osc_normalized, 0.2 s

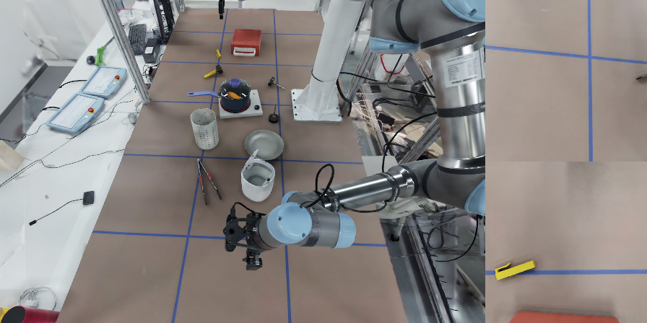R 579 -634 203, 3 3 -100, 0 -100 -3, 87. L 370 893 259, 28 -13 -95, 2 -99 14, 87. Camera 369 1119 1017, 3 -57 -82, -100 -4 0

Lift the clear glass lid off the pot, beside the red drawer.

[-0.085, 0.339, 0.018, -0.010, 0.010, 0.001, -0.99, 0.000, 0.000, 0.000, 0.000, 0.000, 0.000, -0.99]
